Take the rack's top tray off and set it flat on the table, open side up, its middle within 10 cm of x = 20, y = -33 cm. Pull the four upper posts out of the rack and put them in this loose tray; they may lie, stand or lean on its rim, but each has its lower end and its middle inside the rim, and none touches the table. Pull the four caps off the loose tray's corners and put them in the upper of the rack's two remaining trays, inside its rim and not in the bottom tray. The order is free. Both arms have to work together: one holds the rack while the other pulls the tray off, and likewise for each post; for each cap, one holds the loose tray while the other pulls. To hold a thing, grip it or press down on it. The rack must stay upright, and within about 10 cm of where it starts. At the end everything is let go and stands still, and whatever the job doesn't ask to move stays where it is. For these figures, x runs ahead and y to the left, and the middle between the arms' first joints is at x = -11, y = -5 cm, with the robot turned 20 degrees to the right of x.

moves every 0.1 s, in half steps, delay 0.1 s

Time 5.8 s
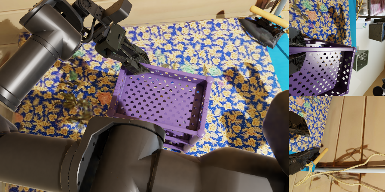C570 R640662345455540580587500549032e631672232 L507683338572563470477481405011e427628280

R300426566512452495500e541476569
R296444538508452493500e541472569
R300462512503452490500e539468566
R313486485499454486500e538464562
R329506464495456484500e538462556
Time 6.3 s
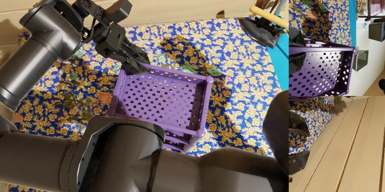C570 R588651353427540556559494581032e640665247 L507683338572563470477481405011e427628280

R352528446491460483500e535460550
R379544436489466481500e531462542
R405554430489470479500e529464536
R429558431489474481500e526466530
R452556437489480483500e522470525
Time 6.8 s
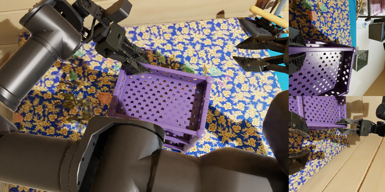C570 R558662336422556528532497595032e648657257 L507683338572563470477481405011e427628280

R470550448491484483500e517474519
R481538461493488486500e513480515
R490522477495494492500e509488507
R497508490e504494502
hold
